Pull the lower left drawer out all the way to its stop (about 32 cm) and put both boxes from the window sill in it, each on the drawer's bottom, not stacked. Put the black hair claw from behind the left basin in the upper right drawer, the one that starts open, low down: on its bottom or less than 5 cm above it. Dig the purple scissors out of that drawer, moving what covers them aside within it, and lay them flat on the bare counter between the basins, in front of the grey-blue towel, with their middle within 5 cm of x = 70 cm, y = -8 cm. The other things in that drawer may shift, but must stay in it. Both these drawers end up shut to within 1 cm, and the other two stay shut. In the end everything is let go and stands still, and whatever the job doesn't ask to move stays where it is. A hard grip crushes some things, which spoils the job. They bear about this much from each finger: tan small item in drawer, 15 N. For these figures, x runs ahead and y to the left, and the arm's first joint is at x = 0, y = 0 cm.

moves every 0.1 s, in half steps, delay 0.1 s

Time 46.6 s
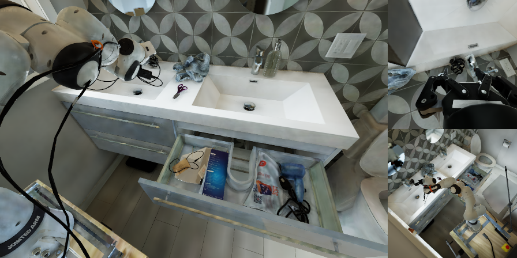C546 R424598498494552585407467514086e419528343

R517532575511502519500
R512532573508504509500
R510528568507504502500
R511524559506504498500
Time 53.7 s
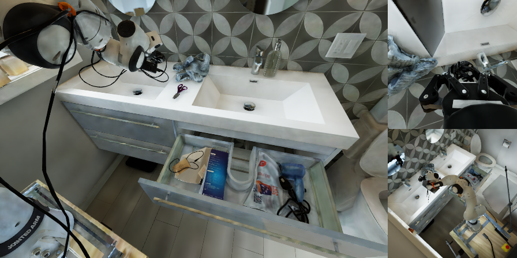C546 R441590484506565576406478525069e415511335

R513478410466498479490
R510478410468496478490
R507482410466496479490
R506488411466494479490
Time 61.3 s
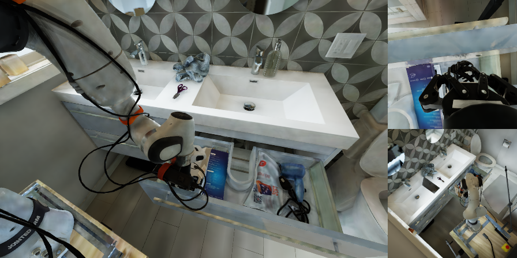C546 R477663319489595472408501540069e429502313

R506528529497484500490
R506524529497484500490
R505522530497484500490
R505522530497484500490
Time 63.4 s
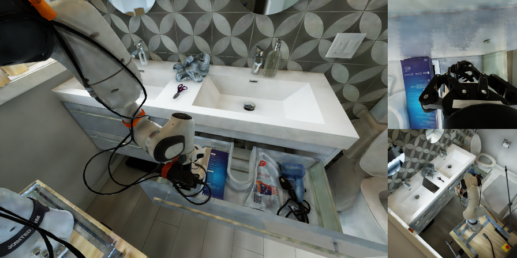C546 R478668323491595470406502534069e431506315

R496498501
hold
hold
R500500500501500502519
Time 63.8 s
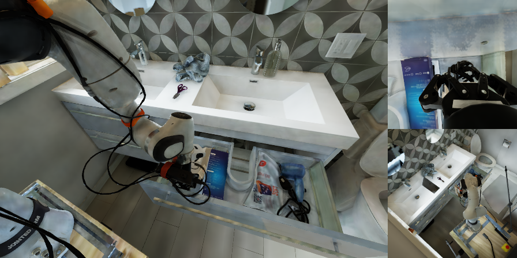C546 R478667323491595470406502534069e431506315

R501500502501500502519
R501500502500500500519
R503500500500500500510
hold
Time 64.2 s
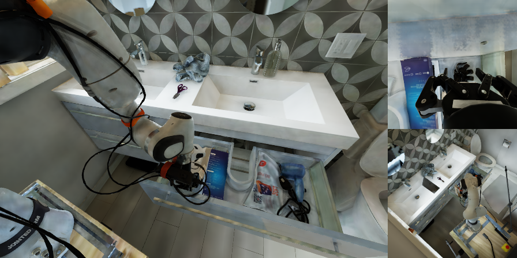C546 R478667323491595470406502534087e431506315

hold
hold
hold
hold
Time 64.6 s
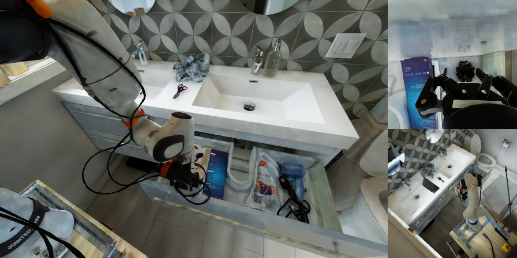C546 R478667323491595470406502534087e431506315

hold
hold
hold
R504478507
R504454515
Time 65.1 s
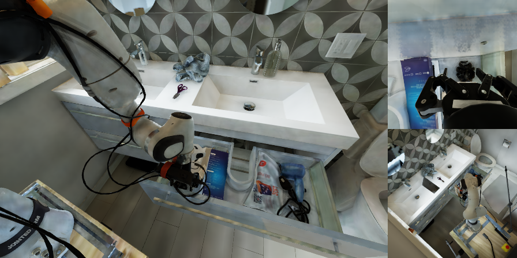C546 R478667323491595470406502534087e430505315

R507430520
R505414525503498500500
R503398519509498498500
R499390511513498497500
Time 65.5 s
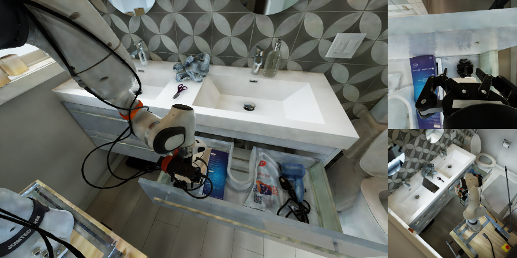C546 R480658325492595470406502533087e427500312

R490376495523496496500
R486364480530496495500
R481360471535494494500
R481360469536494493500
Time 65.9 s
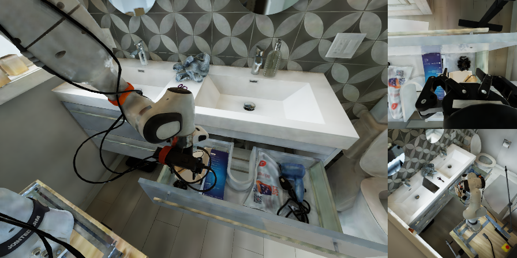C546 R482641325494597478405502531087e418490304

R479386476532496494500
R480414486526496494500
R479450494517498496500
R483478501510498497500
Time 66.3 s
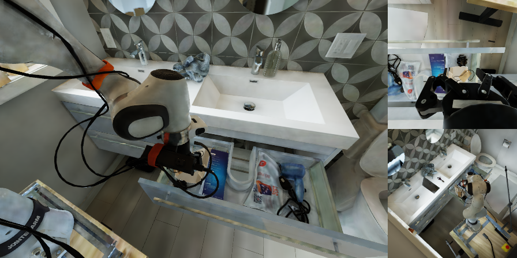C546 R482625321498600491404500529087e405480292

R487494506507500499500
R491502508
R495502507
R498502507
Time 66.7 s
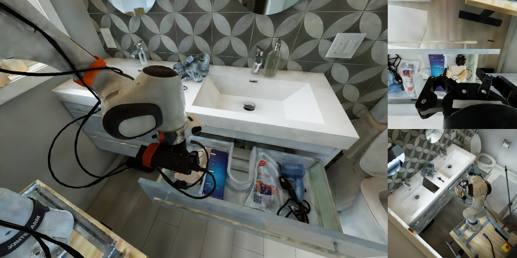C546 R480623320498600493404500528087e402479290

R501500504
R503500503
R504500502
hold
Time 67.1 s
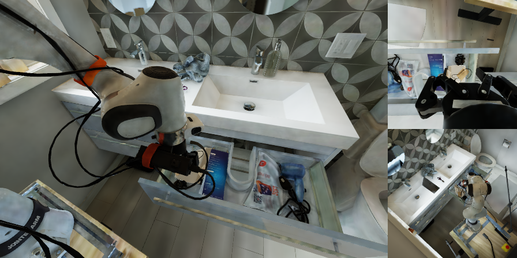C546 R480623321498600495404499529087e402479290

hold
hold
hold
hold
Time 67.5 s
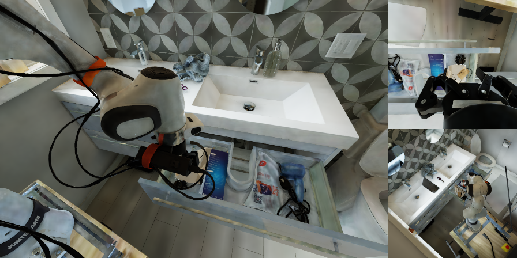C546 R480623321498600496404500529087e402479290

R498498470500500500491
R496498440502500499491
R496498443502500499494
R496496427502500499487
R494494421504500499487
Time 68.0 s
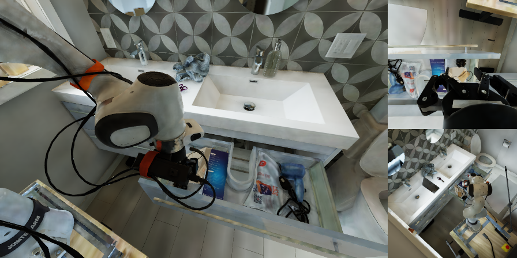C546 R480623315499600496404500529078e401478288

R493492411504500499487
R495494426504500499495
R495504426503500497488
R495516426503500497488
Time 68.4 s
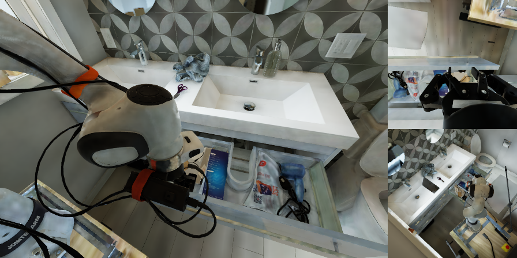C546 R479623303499600498404500529065e398477284

R494526416504500499488
R496522433
R501544449
R506566466
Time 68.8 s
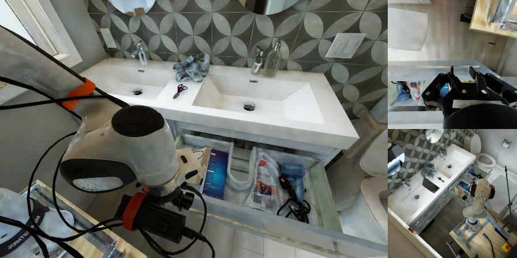C546 R478625292500600500404500529053e399477282

R506592474
R507584478
R510594481
R514598486
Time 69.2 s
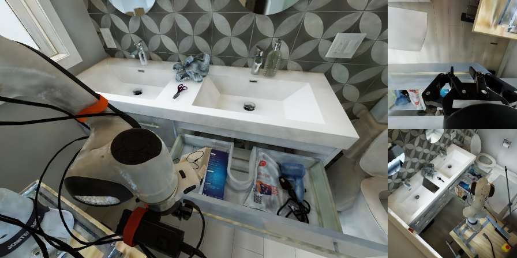C546 R477634288501600501404500529053e406479284

R518578493
R522560507
R528542521
R530526529
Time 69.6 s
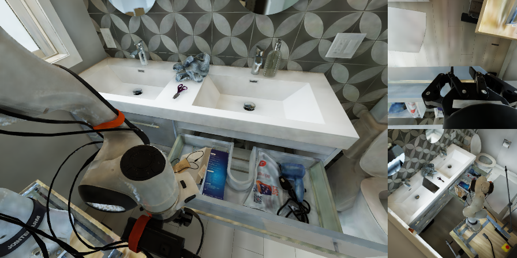C546 R477643288500600501404500529053e414483287

R529518531
R525516529
R522516532
R520516533
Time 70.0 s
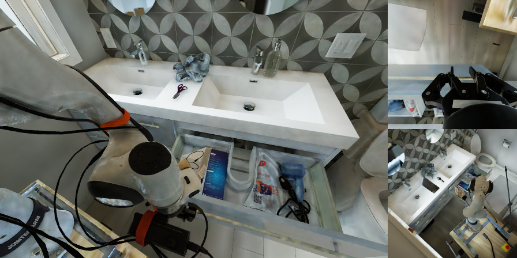C546 R479644291501600501404500527053e416485288

R519516534
R521516550501502502500
R527516566504504502500
R534516586507502499500
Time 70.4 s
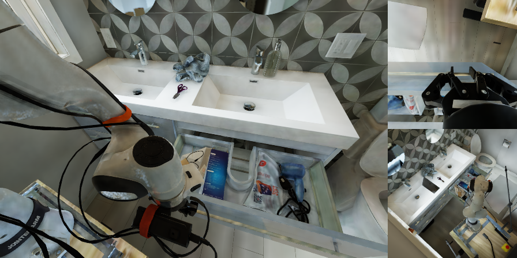C546 R480644295501600501404501528053e417485289

R541516610510502499500
R543516621512502498500
R546516629512502498500
R546516629513502500500
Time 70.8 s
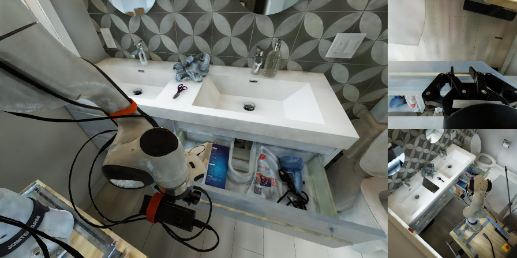C546 R483644305503600506404501528053e418486291

R544516623513502500500
R544516620513502500500
R544516620514502498500
R544518617513502500500
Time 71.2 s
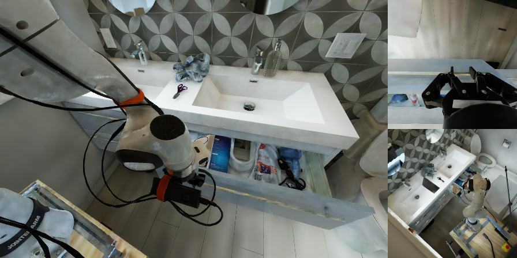C546 R487644320504599512404501528053e421488294

R544518617514502498500
R546520619514502498500
R546522619514504498500
R545524621514504498500
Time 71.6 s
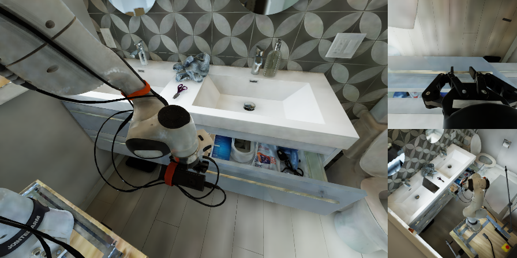C546 R492643333506598518404501527053e423491296

R545524624514504498500
R544526623513504500500
R544526623513504500500
R542530624513504500500
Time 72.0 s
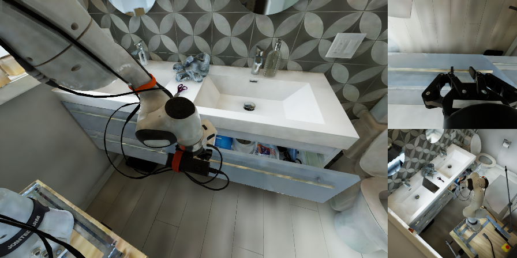C546 R496642347508597524404501527053e426493299

R540532621513504500500
R500500500500500500500
R500500500
R493502480
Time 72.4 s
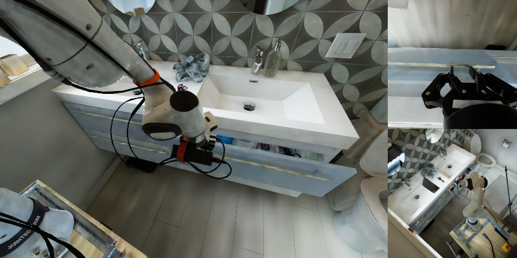C546 R499641355510596528404502526053e428495300

R494502484
R493508495
R494516502
R494522508
